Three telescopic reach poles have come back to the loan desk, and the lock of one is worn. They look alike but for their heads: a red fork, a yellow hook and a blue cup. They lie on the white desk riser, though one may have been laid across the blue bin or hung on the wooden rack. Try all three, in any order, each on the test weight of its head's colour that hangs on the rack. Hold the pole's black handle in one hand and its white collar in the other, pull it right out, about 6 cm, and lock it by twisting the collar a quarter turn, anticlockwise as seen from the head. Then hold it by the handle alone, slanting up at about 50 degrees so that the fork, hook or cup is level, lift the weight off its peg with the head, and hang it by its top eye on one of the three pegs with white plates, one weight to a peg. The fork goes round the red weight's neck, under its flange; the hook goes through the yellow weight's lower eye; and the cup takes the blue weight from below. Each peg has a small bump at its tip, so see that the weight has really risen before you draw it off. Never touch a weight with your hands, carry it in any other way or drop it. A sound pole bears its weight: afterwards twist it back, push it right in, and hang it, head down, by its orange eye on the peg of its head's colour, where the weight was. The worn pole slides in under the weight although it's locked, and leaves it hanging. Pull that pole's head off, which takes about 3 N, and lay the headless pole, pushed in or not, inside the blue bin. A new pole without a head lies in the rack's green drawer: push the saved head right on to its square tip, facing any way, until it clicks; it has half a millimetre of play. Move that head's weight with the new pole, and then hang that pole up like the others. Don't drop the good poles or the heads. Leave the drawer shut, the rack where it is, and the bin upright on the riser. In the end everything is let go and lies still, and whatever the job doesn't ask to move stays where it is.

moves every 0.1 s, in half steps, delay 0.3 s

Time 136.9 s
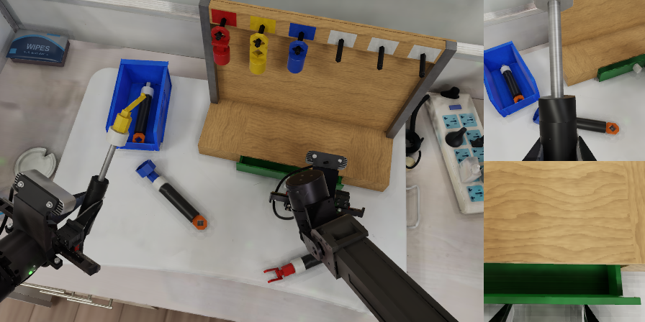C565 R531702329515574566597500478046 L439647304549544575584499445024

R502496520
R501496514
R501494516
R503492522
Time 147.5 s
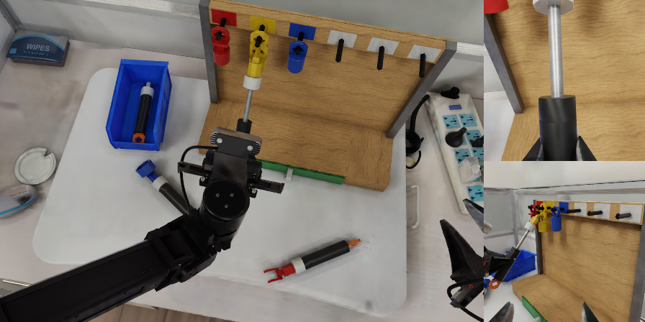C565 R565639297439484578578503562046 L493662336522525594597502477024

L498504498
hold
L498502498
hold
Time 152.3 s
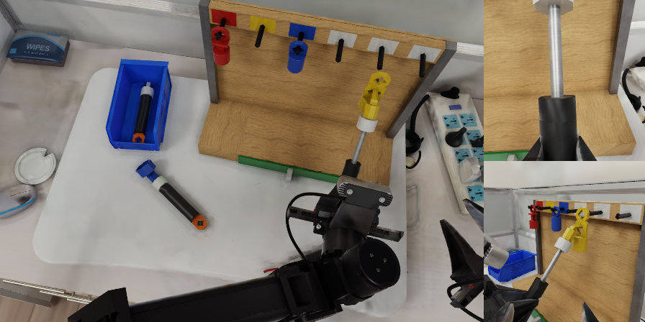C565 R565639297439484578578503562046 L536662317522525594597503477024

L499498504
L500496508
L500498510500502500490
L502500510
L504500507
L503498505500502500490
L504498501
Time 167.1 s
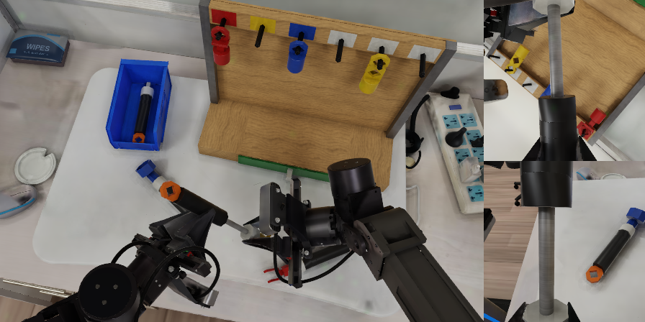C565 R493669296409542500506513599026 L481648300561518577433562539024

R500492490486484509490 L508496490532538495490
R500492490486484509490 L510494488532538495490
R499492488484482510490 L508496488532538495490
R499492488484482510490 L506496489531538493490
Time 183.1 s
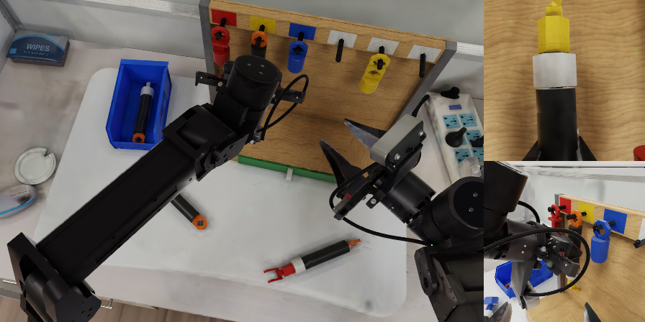C565 R524631323433501574574503567049 L500647365519544588402498522025

L500506498
L500506498
L500506498
L500504498
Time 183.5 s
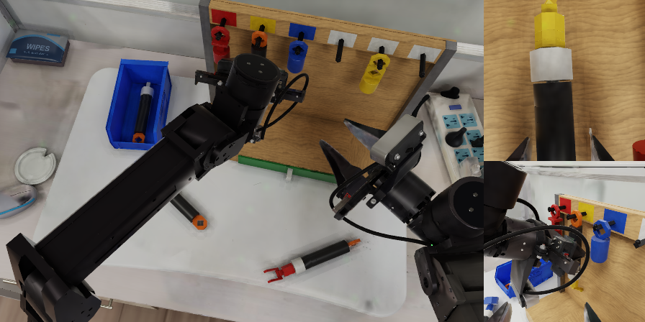C565 R524631323433501574574503567049 L500646365519544588402498522042

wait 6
R498506492502502489500 L495488478
R497512484501506477500 L489478457500498500500
R496520482500506469500 L486466444
R494526481499504465500 L484462442504498499500
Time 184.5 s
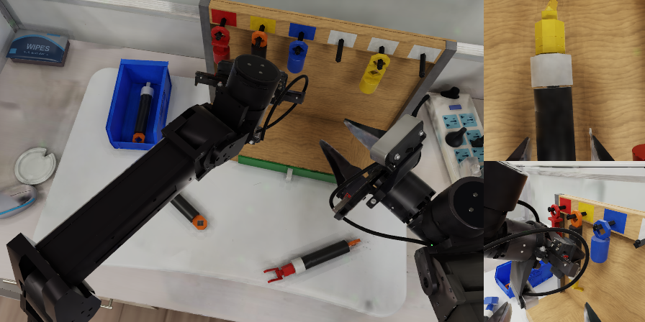C565 R524631323433501574574503567049 L500647365519545587402498522042

R494528483497504466500 L480470453497494486500
R494528481497502466500 L480476461490488471500
R494526481497500466500 L479480470486484464500
R496528480497500466500 L482486473485484460500
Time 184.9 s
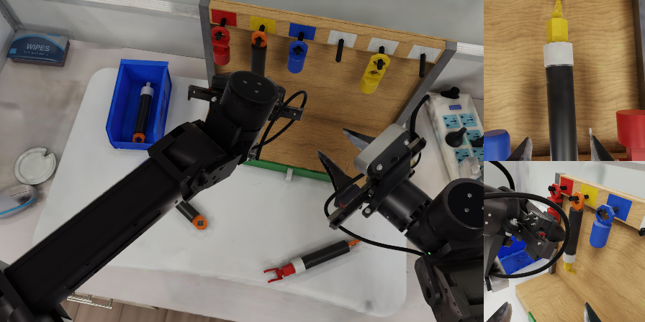C565 R524634321436511576576492565049 L498643355519545587403498523042

R495528478497500466500 L484488475485484460500
R495528478497500466500 L484486475485484460500
R495526478497498466500 L482484475485484460500
R496526480495496468500 L482484475483484461500
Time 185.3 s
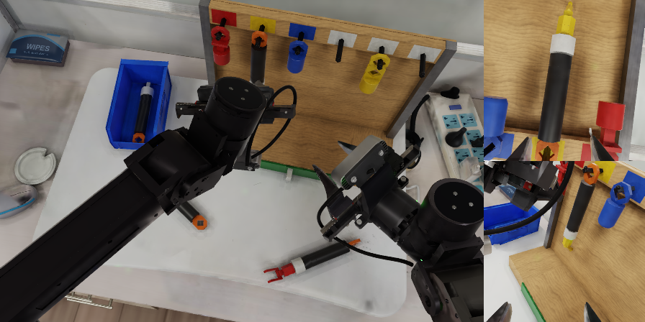C565 R523640318442528577573477564049 L494638349521547586403522512042

R496528480493496467500 L482486475483482461500
R494532481493496467500 L483486477483482461500
R494536481493494467500 L483484477483482461500
R496538482491494467500 L482486475482482463500
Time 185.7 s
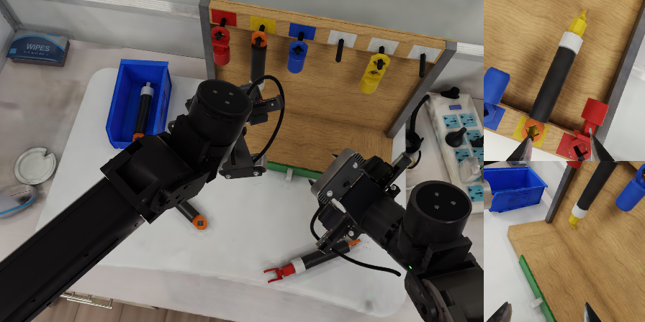C565 R522644315447539575568465565049 L492635344524549584409542501042

R496532482491494467500 L482486475482482463500
R496530480491492467500 L483484477482480461500
R495530478491492467500 L483480477483480461500
R495532478489492470500 L483482477483480461500
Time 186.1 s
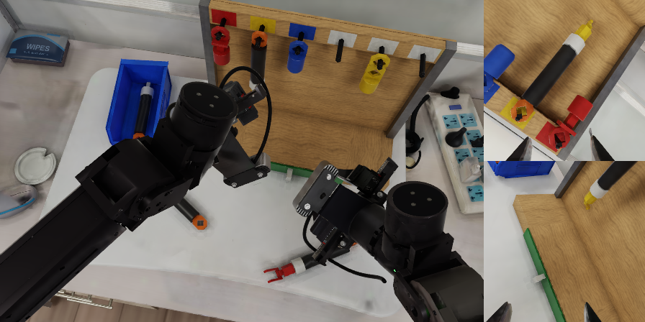C565 R521650311456554572556455569049 L488632339526552581424563484042

R495530478489490470500 L483482477482480463500
R497530478489490470500 L483484477482480463500
R497530478489490470500 L481486476480480463500
R497530478488490470500 L481482476480480463500
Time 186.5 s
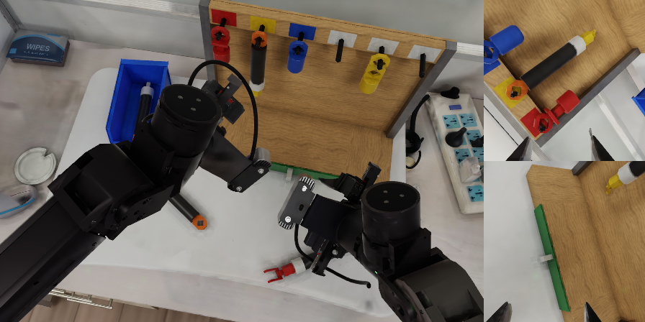C565 R520655308464565567544449574049 L485629335529554579444576468042

R497530478488488470500 L483482477480480463500
R497530476488488470500 L485484477480480463500
R497528476486488470500 L483486477480478463500
R497528476486488470500 L482484475480478463500
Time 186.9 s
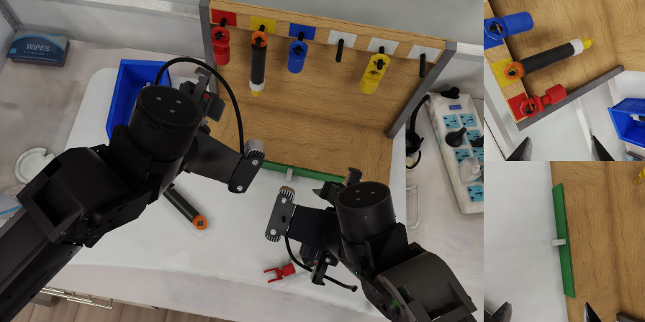C565 R519660305474575560530447579049 L481626330531557576466581453042

R499530476486486470500 L482482475480478465500
R499530476484486471500 L483482477480478465500
R499528476484486473500 L483486477478478466500
R501528475482486473500 L483486477478478466500
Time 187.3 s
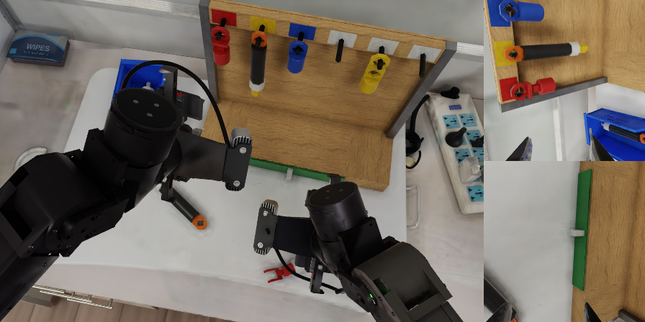C565 R518665302483583553515449585049 L478623325534559573491580440042

R501528475482486473500 L482484475478478466500
R501528475482484473500 L483484477478476466500
R500528473480484474500 L485486477476476466500
R500528473480484474500 L485486477477478468500
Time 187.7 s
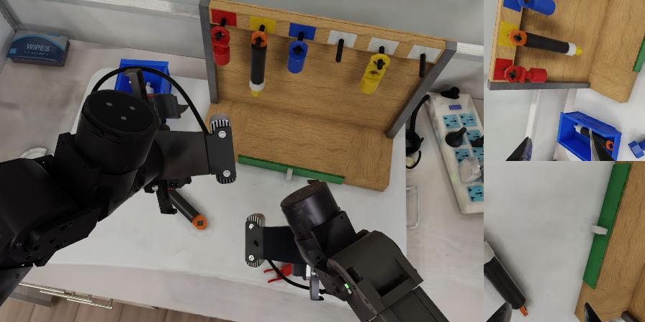C565 R517670298494590544500456590049 L475619321537561571516571431042

R500528473481484476500 L483486477477478468500
R500526473481484476500 L482486475477476468500
R500526473479484476500 L482486475477476468500
R502526471477484476500 L483488477475476469500
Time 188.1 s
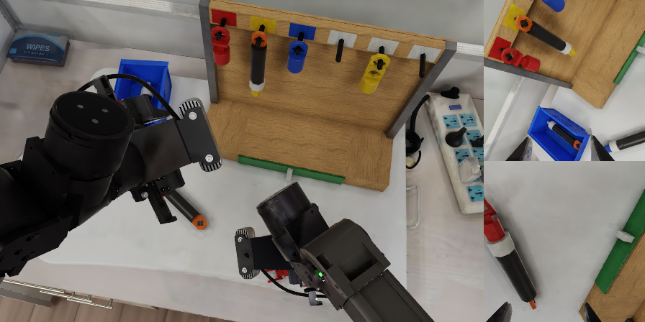C565 R516674296503594535488465593049 L472617317539562568537557427042

R504524472477484476500 L485488479478478472500
R505520474481486479500 L488490480481480476500
R504516479484488483500 L491494486484484481500
R504512481485490485500 L491494488484486483500
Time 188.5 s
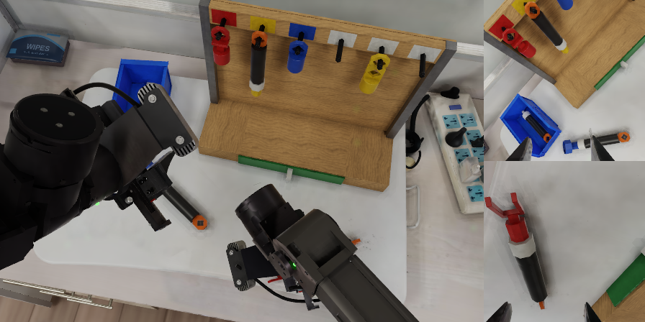C565 R515679292512596525475478595049 L468613312541564565557537427042

R504512481483490485500 L492494490484486483500
R506512480483488485500 L494496491484486483500
R506510482485490489500 L497500495487488486500
R505506485491496494500 L499502496492494493500
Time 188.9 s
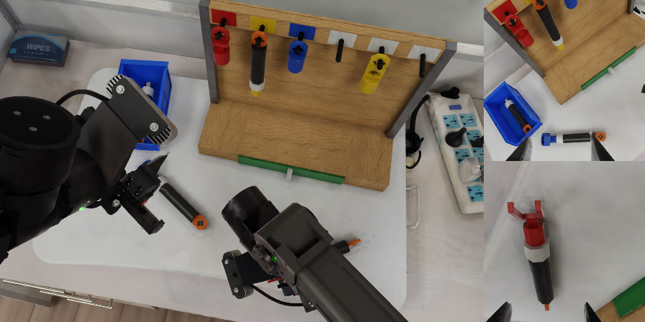C565 R514682290521596517467491594049 L466611308543565563570520432042

R503506485493500497500 L500500498
R503504485493500497500
R503504487493498497500
R503504487493498497500 L503502503
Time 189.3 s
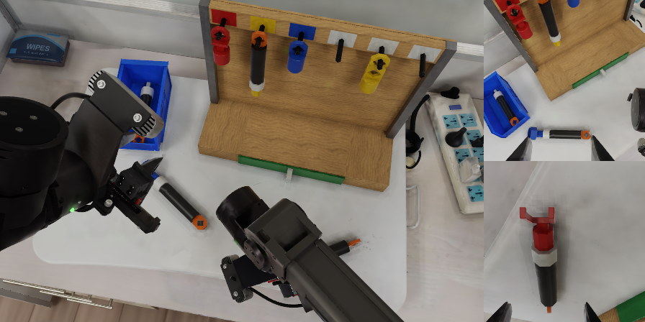C565 R514684289524596513464496593049 L465610306544566561575510435042

R503502487494498499500 L503502503
R503502487494498499500
R503502487493498497500
R504500491
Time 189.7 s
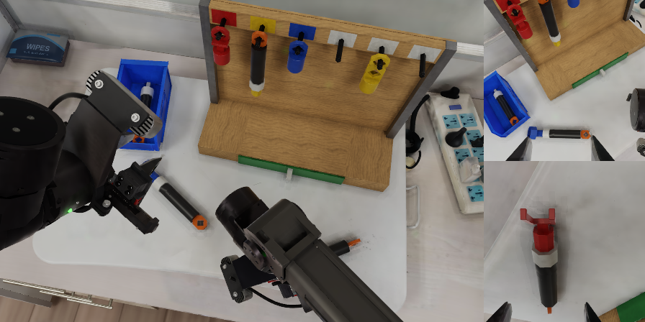C565 R514684289524596513464497593049 L465610306544566561575510435042

R503500493
hold
hold
hold
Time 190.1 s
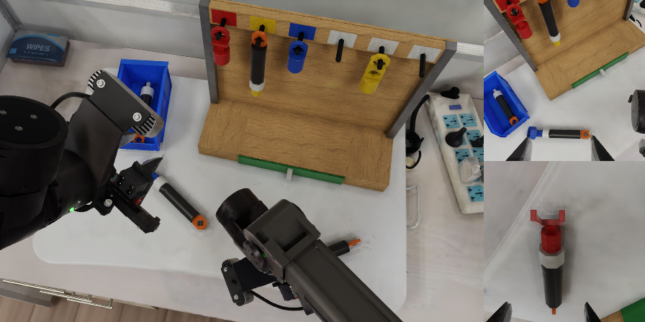C565 R515684287524596511463499593049 L465610306544566561575510435042

R505522503500502502500
R508544507501502504500
R508554510
R507548513501500506500
R504530511
R504524509
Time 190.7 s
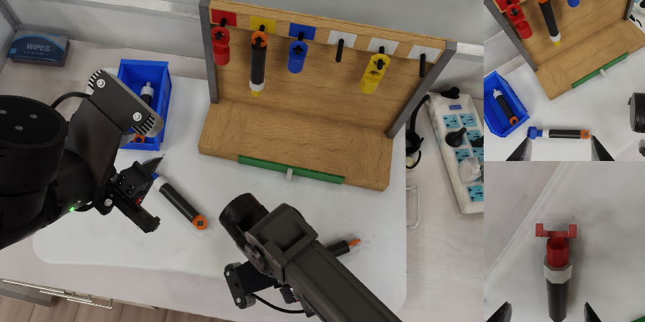C565 R516690287525597508464501593049 L465610306544566561575510435042

R503526505
R503526505
R503522505
R503516505
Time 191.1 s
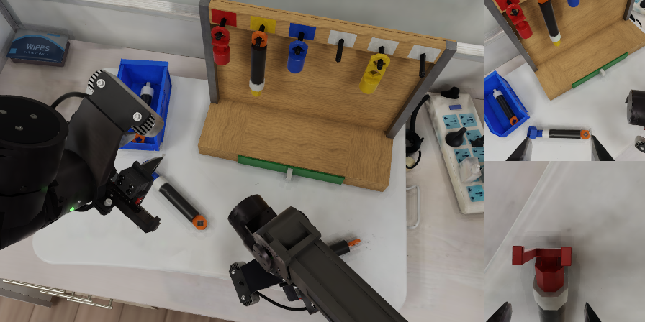C565 R517697288523597509463501593049 L465610306544566561575510435042

R503516505
R503516505
R505516505
R503514505
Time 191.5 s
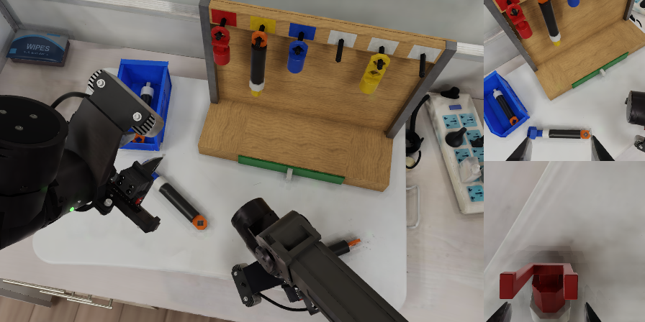C565 R518700288523597509463500593049 L465610306544566561575510435042

R503508505502502498500
R503502503
R502500502502500498460
R503498503502500500460
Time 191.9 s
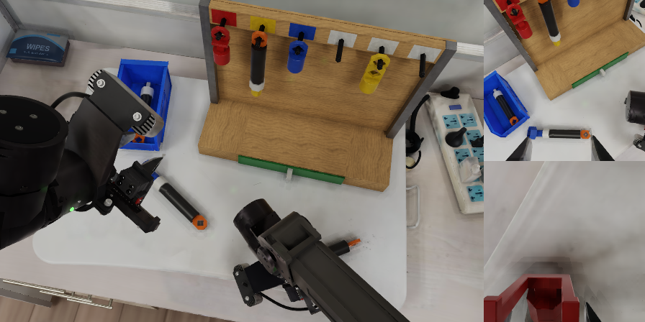C565 R519703289523597509463500593049 L465610306544566561575510435042

R503498503502500500465
R503500503502502500475
R503500503502502500475
R502498502502500500475
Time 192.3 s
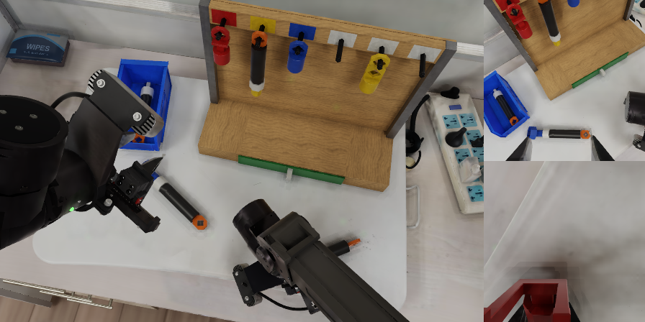C565 R519703289523597509463500593026 L465610306544566561575510435042

hold
hold
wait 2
R498472502 L503502503500498502507
R497446505 L505502505500498502507
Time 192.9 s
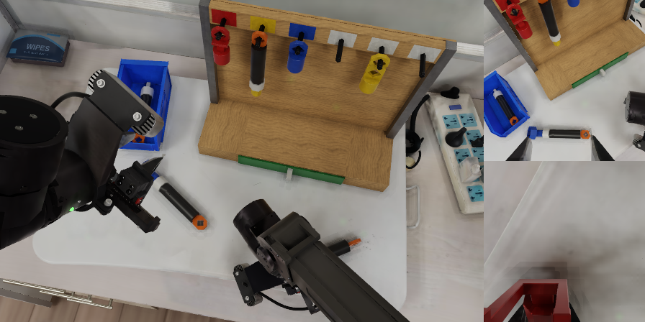C565 R519703289523597509463500593026 L465610306544566561575510435042

R491436508506510509490 L505500503
R487442507512520520490 L502496502500500500500
R480452510514528528490
R473456516514528530490
R471456518515528532490 L500504498
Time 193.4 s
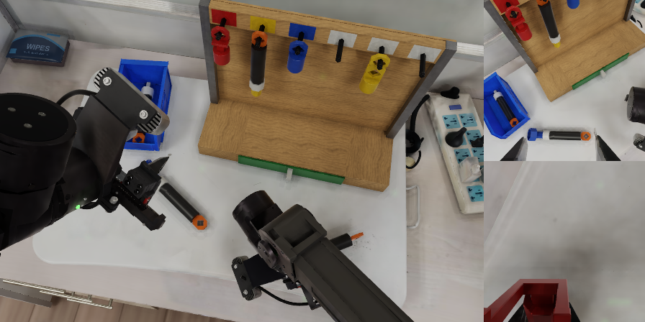C565 R518695291521597512467496594026 L466610307544566561575511435049

R469456519513528534490
R469454519511530534490
R468454521512528536490
R467454519510528537490
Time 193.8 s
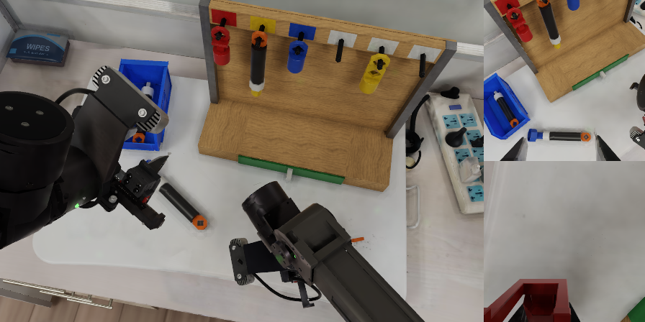C565 R515687293507598518485483597026 L466609307544566562576510435049

R468452521510528537490
R468452521508528537490
R466450522506526540490
R466448522505526542490
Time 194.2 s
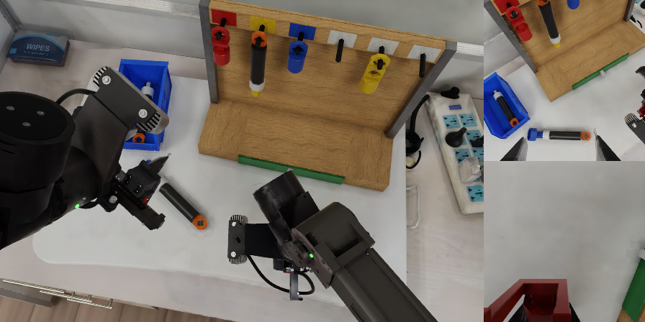C565 R511679297492596525507475597026 L466610307544566561575510435049

R465448520505526542490
R463448520504524540490
R464446522503524542490
R464444522501522543490
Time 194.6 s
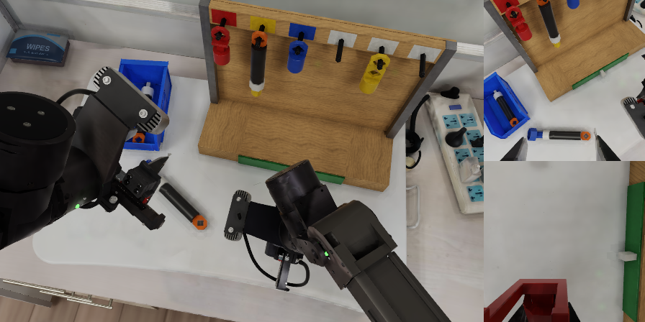C565 R507671300477592531529476593026 L466610307544566561575510435049

R464444522501522543490
R466444522501522543490
R464442522499520545490
R464440522497518546490
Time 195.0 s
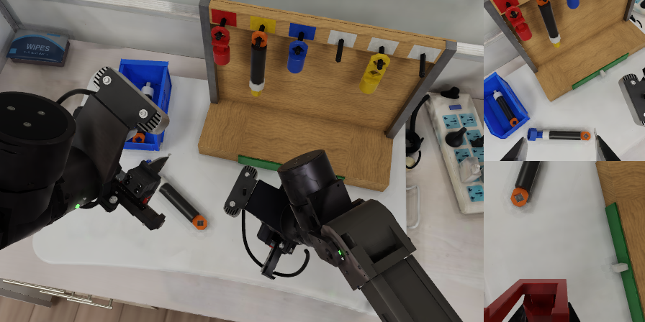C565 R502664304463586537548484586026 L466610307544566561575510435049

R464438522498518547490
R465438520495516546490
R465436520495516546490
R465438520493514546490
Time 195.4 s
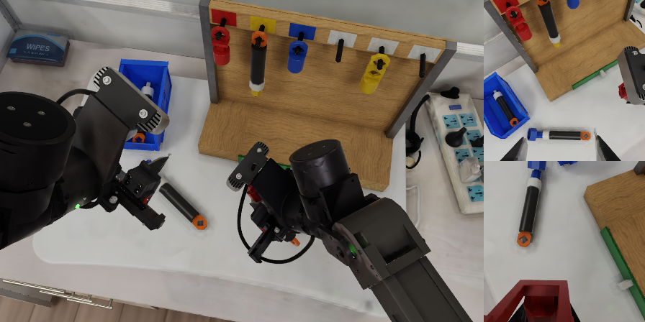C565 R498656307450576541563499578026 L466610307544566561575510435049

R463436520494514548490
R463434520494512548490
R465434520493510546490
R467434517491508547490
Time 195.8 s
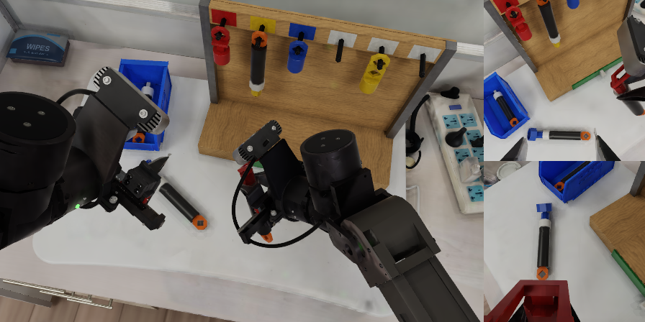C565 R494648311438565545570519569026 L466610307544566561575510435049

R467434519491508547490
R465436520490506547490
R467438519490504547490
R467436517488502548490
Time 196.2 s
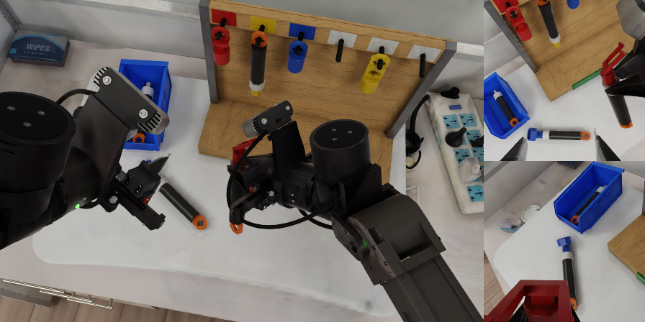C565 R489639314428550548569541560026 L466610307544566561575510435049

R469436517488502548490
R469436517487500546490
R469434517487498546490
R477452509494496530490
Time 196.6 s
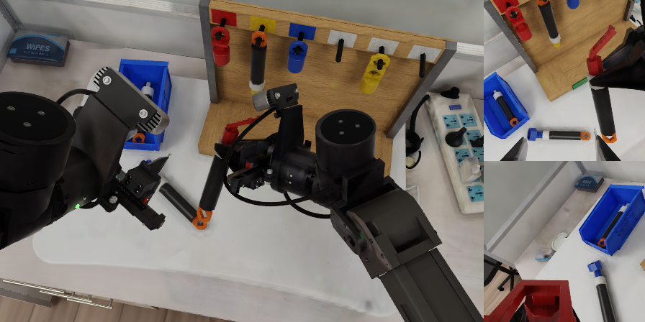C565 R485631318420535548558563551026 L466610307544566561575510435049

R481456506496496528490
R481454508496496529490
R481452508496496529490
R486462503498496521490
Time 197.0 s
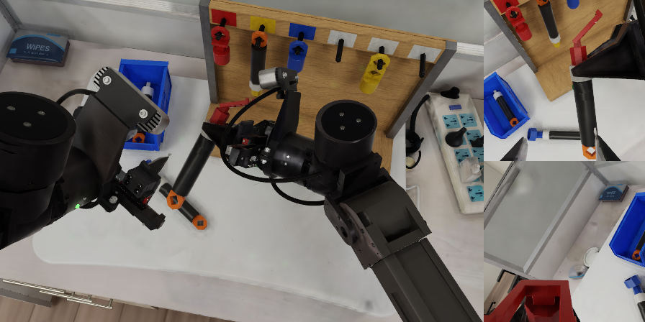C565 R481624321415522548545578543026 L466610307544566561575510435049

R488464501500494518490
R486466501500494518490
R486466501498494521490
R488466501498494521490
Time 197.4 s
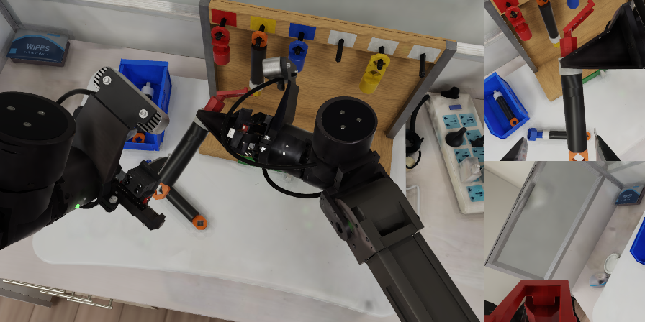C565 R479620323413514548534586538026 L466610307544566561575510435049

R487466499500494520490
R487472499503494514490
R489476498504496507490
R491480496505496503490
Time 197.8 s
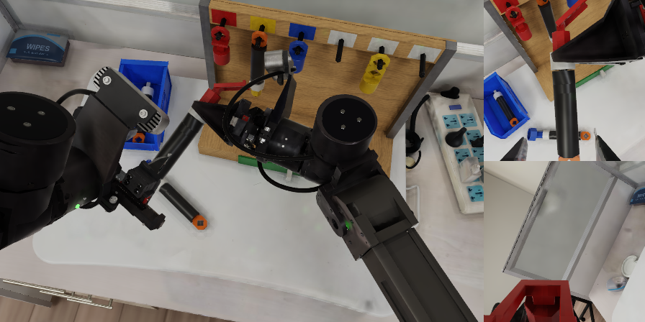C565 R477617324412507547525590535026 L466610307544566561575510435049

R493480495505496503490
R495484495505496503490
R493488495505496503490
R493488495505496503490
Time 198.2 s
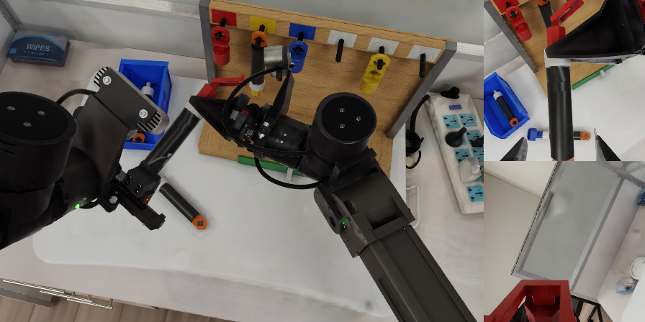C565 R477616325411504546522592534026 L466610307544566561575510435049

R495488495507496503490
R495488497505496503490
R497490497
R498494498
hold
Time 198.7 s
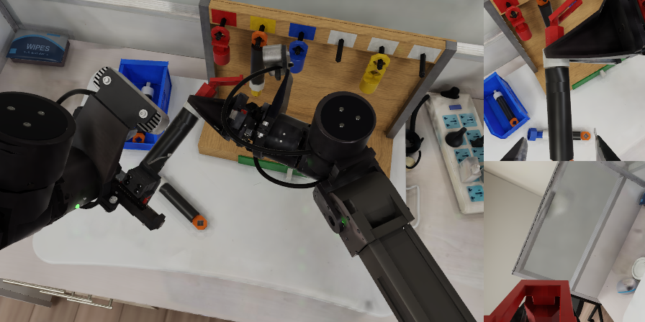C565 R476615325411503545521591535026 L466610307544566561575510435049

hold
hold
hold
L507516513499498496500
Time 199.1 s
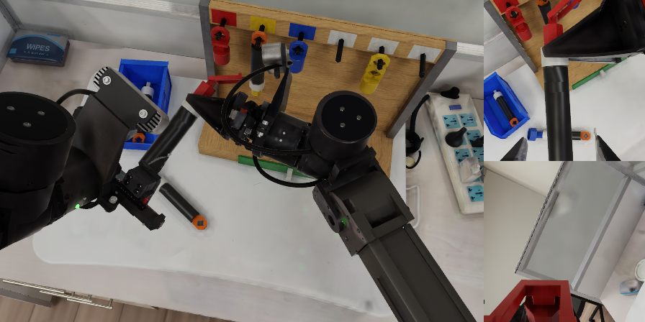C565 R476614324411502545520591536026 L466610307544566561575510435049

L512532526501496494500
L512520526502496491500
L514510526505498493500
L515508521
L515512521
L512510520
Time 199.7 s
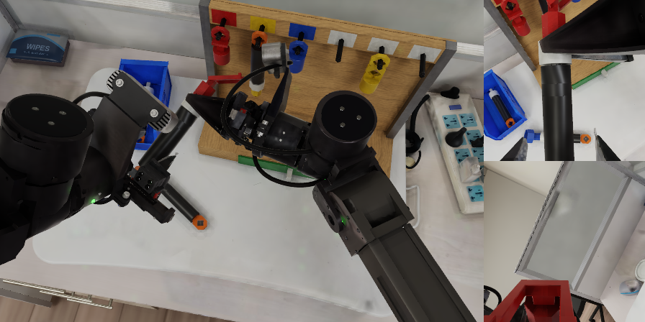C565 R476614324411502545520591536026 L467616310543567561576509436049

L510508516
L509506514500500500500
L509508514
L509508512
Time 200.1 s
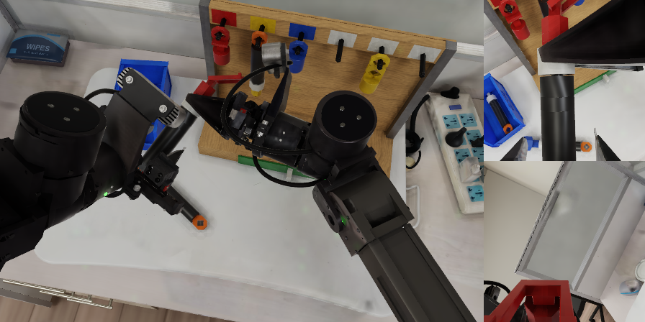C565 R476614324411502545520591536026 L469618313544565562577508437049

L508506510
L506502509
L502500508
L501498506502498500460
